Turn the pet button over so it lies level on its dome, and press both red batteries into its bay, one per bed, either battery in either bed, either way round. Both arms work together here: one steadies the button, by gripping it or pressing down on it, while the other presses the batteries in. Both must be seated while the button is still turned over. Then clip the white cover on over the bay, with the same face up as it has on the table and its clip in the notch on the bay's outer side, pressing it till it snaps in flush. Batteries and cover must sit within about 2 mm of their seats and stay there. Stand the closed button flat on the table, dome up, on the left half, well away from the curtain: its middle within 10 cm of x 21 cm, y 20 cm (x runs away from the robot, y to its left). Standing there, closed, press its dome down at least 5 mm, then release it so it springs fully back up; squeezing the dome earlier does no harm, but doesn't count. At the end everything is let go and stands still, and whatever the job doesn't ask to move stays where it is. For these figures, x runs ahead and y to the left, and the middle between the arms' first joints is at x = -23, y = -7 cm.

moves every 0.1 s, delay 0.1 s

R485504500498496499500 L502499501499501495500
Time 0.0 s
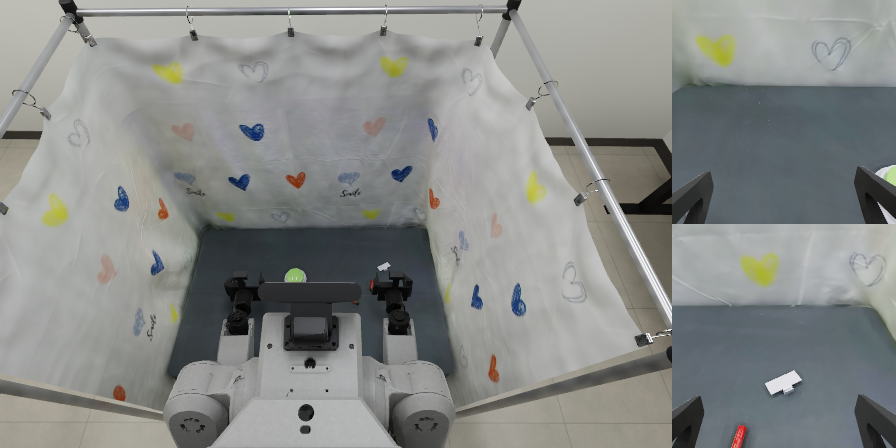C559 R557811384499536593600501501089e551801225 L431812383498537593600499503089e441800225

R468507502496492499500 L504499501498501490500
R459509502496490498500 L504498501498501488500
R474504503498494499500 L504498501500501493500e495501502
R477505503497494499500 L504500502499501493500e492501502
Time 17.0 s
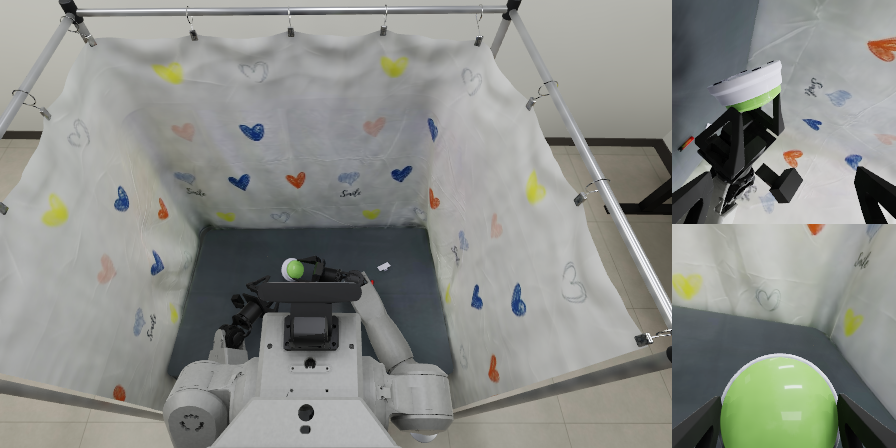C559 R472812388401500516516475596067e568808279 L457800367551522583469415542089e440795214

R502487499510488511490
R502488499510488510490
R503488498510487510490
R502487498511487510490
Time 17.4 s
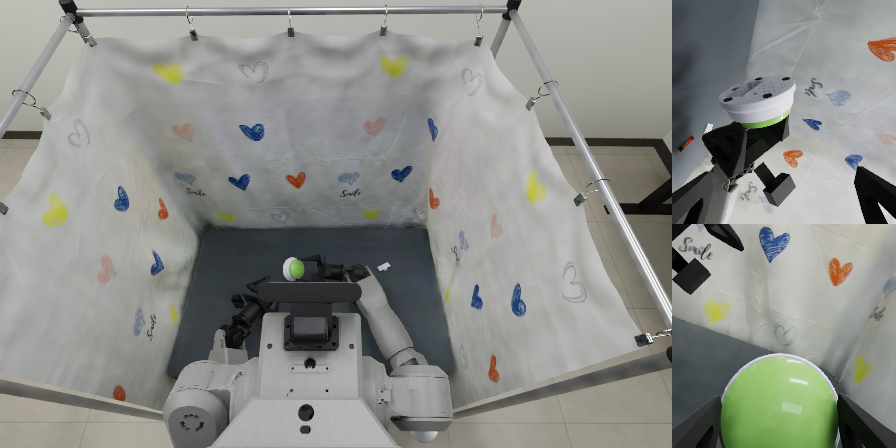C559 R474808385402483493501460592067e567807288 L457800367551522583469415542089e440795214

R502486500511488510490
R501489501508491508490 L503501505
R501492502504495505490 L506503510
R500495501502497503490e491500506 L507503511
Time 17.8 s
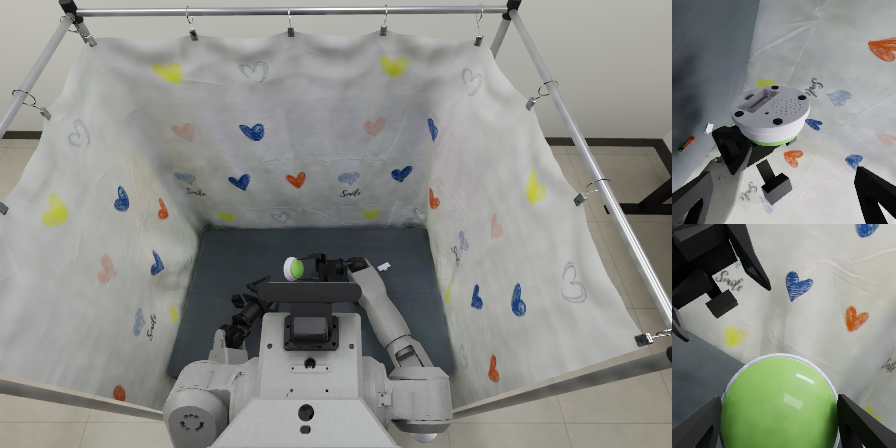C559 R475804384405476480494451587067e565806294 L458801368552522583470414542089e441796216

R500497500502497503490e492500505 L507503510
R499496500502497503490 L505502508
R500496501502498503490 L504503507
R501496502502498503490 L504504507
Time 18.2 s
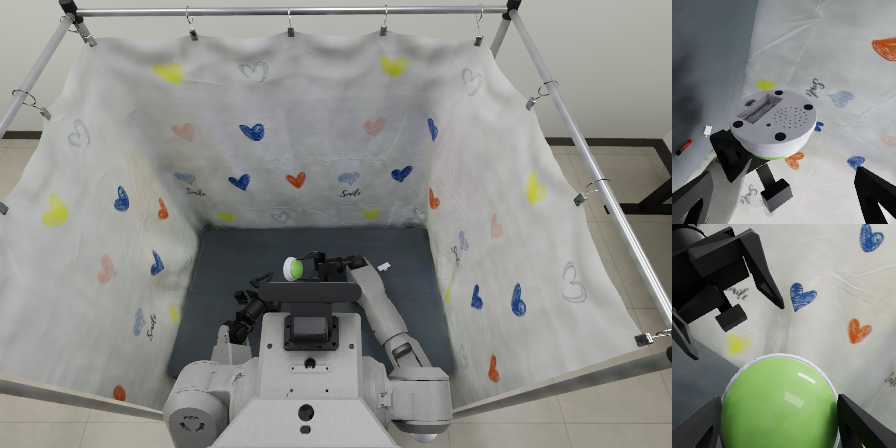C559 R475803384407473475492448585067e564806296 L459801371552522583470414542089e442797219

R501496501501498502490 L505503507
R500498500501498501490 L504503506
R500498501 L502502504
R500498502 L501501502
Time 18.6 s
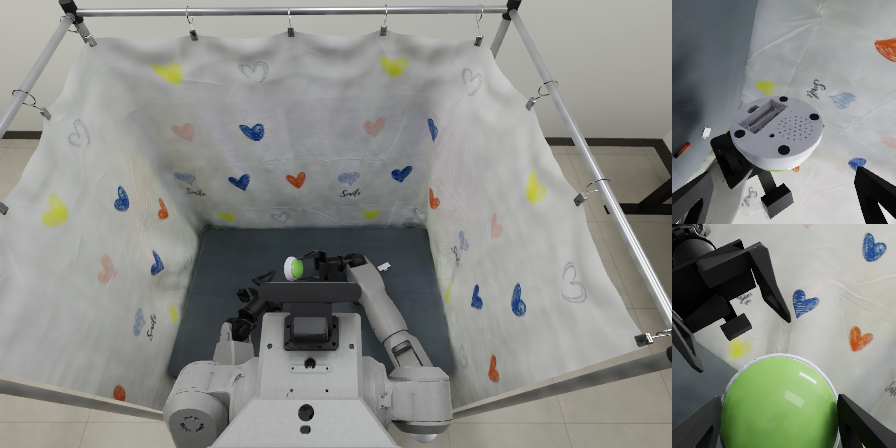C559 R475803383408473473491446584067e564806298 L460802372552522583470414542089e442798220

hold
hold
hold
hold
hold
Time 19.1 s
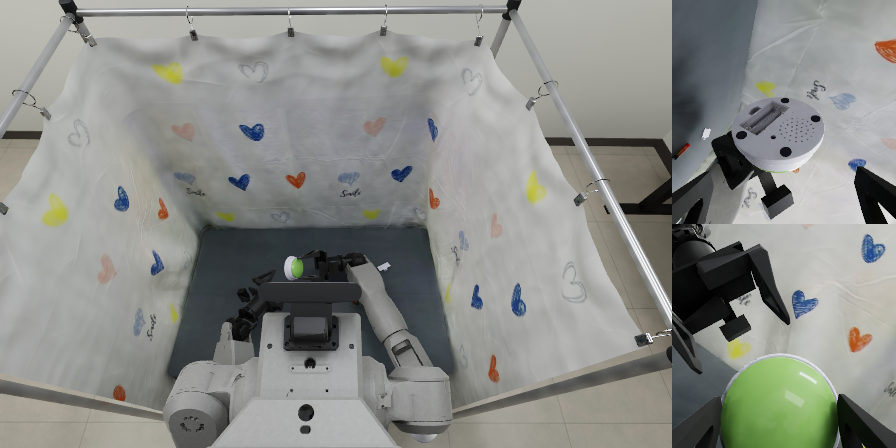C559 R475802384408472473492446584067e565805297 L461802373551522583469414542089e442798220

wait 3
R512495494503501499490 L510494496499504500500
R522491490506503498490 L518489493499506500500
R526490488508503498490 L521484493500506500500
R521499493504503498490 L511487496500504500500
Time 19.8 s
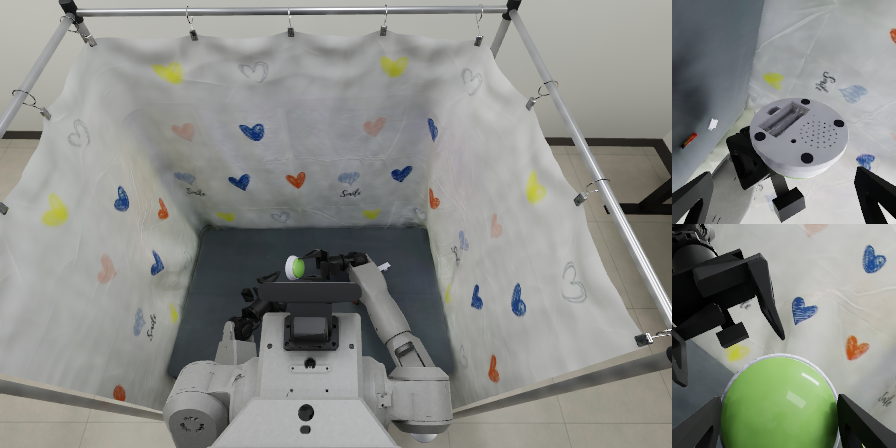C559 R481798381407475473493440580067e568805295 L467799370557524579473415546089e442798220

R514501492503502498490 L508492496500503500500
R512497493504502499490 L509493496500503501500
R511494492504501499490 L510494496499503501500
R511497495503501499490 L509493496
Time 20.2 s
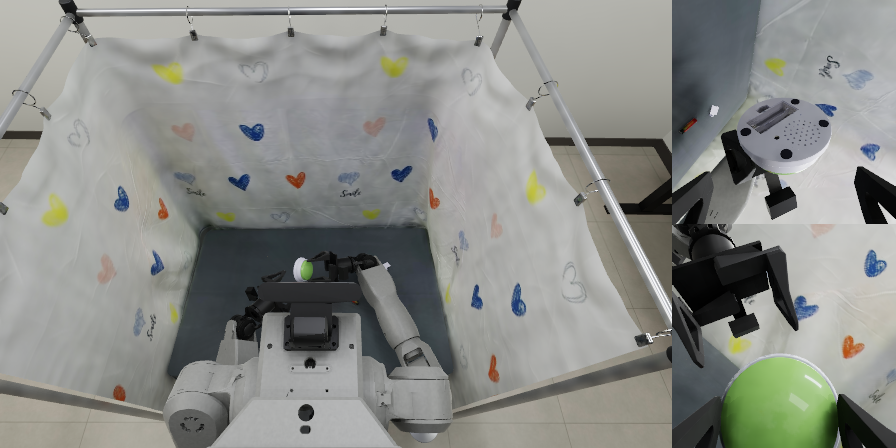C559 R484797379406477473493437577067e573805292 L471797369559525576474416548089e441798221

R511498497 L505494498500502500500
R509499497502502499490 L505495497e491500501
R508498496 L505495498500502500500
R508498495502501499490 L505495497
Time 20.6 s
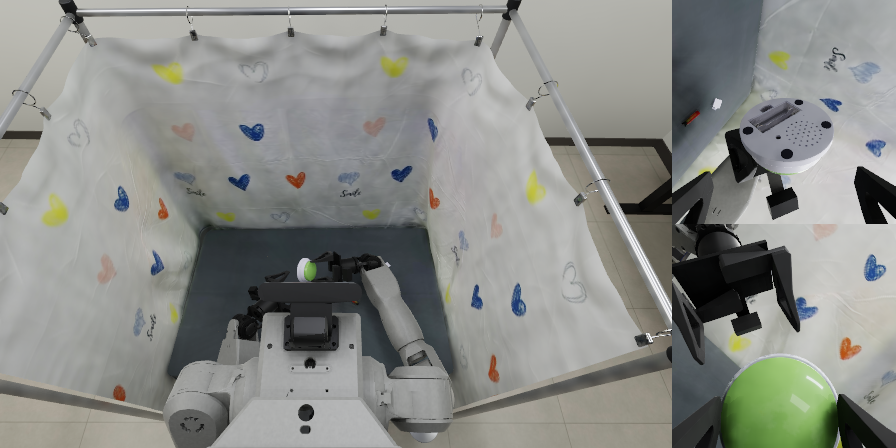C559 R488796377406479474494435576067e575805290 L473796368561526575476416549089e440798221

R508499496 L505495498500502500500
R506499498 L503497499
R503500499 L501497500
L499498500
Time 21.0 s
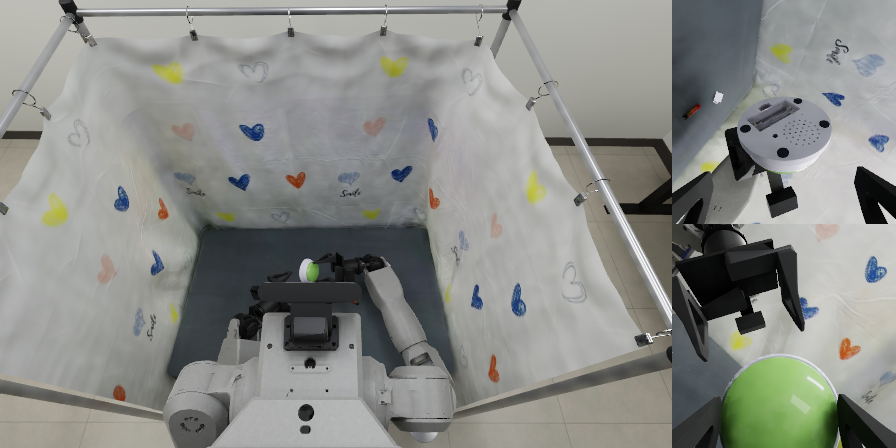C559 R489796377406480474493434575067e577805289 L474795368562526574477416549089e439799221

hold
hold
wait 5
L509505510499500501500
L516509519
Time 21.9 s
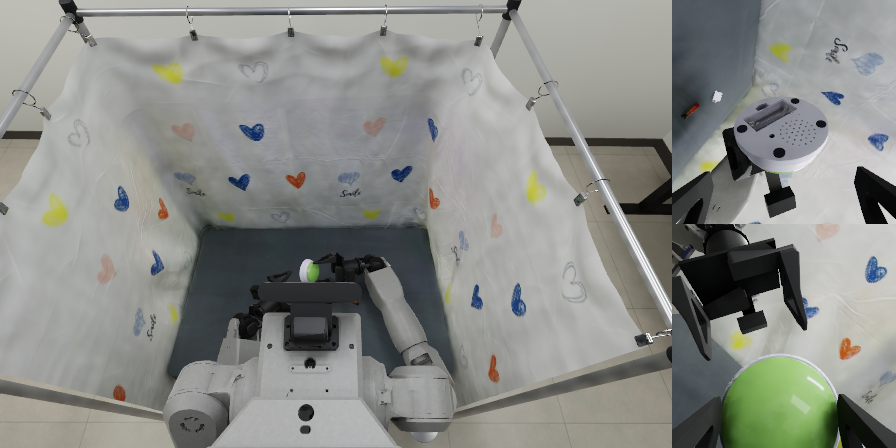C559 R489796377406480474494434575067e577805288 L475795368562526574477416549089e439800223

L516508521499500500500
L512505518
L510505515e498507516
L510505513499500500500e496506515
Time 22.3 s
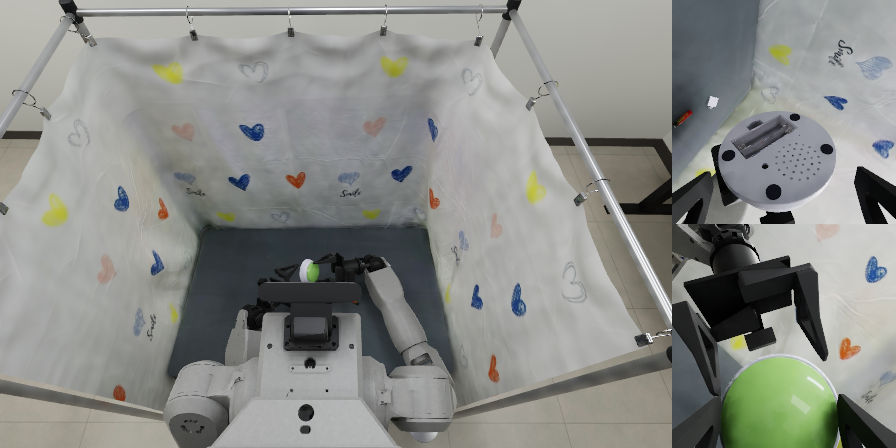C559 R489796377406480474494434575067e577805288 L480796376562526574476416549089e441803230

L509506510
L505504509
L504502508
L504502505
